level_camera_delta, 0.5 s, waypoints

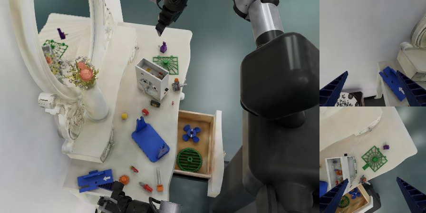R 32 811 853, -22 95 23, 62 -5 78, 103. L -230 931 155, -91 29 29, 30 -1 95, 103. Camera 1124, 0 87 49, 100 0 0

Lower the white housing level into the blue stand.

R487500470499499500483
